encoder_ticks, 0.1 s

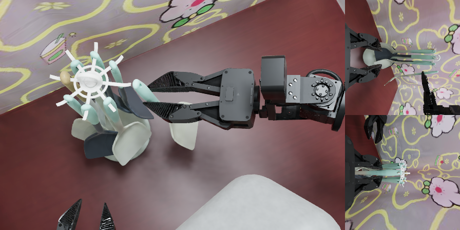R joints 10 -46 -3 -155 -51 44 15, 347 -26 356, 49 84 -26, 86 -50 0, 19. L joints 72 11 10 -146 7 -7 -27, 238 146 226, 81 -53 -24, -55 -84 0, 40. Camera 175 15 1017, 19 -9 -98, -42 -91 0
2164,1527,2013,285,1463,2554,2223,19,2867,2169,2162,389,2123,1966,1738,40

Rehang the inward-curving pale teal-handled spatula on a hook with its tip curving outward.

2141,1532,2040,294,1470,2560,2216,0,2867,2169,2162,389,2122,1967,1738,42
